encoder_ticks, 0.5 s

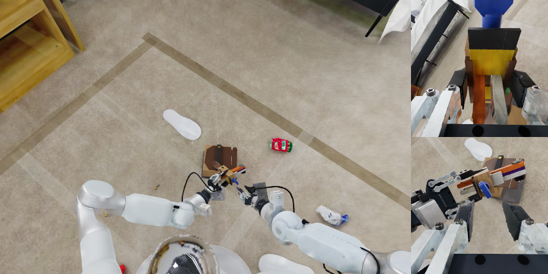R joints -82 -14 12 135 105 5 16, 384 -209 378, 63 38 -68, 24 -92 -30, 35. L joints -7 -67 90 -100 -31 16 -44, 464 -160 299, 67 -68 -30, -62 -28 -73, 44. Camera 80 -30 1531, 43 -2 -90, -1 -100 2
1114,1891,2190,3580,3239,2104,2235,35,1973,1288,3075,912,1696,2228,1552,44

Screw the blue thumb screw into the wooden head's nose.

1113,1893,2194,3582,3240,2101,2239,36,1964,1371,3027,880,1577,2106,1663,0
